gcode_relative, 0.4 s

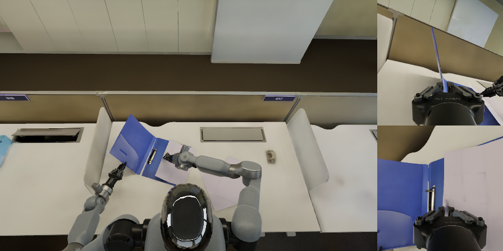R 535 133 162, 41 50 -76, -24 -75 -62, 9. L 469 376 224, 91 -38 -13, -32 -88 35, 12. Camera -123 13 1502, 57 -3 -82, -2 -100 3

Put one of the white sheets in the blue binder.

T1 G91 G1 X14.9 Y45.3 Z-21.0 A1.2 B-0.2 C-0.3 S0.0
T2 G91 G1 X0.0 Y0.0 Z0.0 A0.0 B0.0 C0.0 S12.3
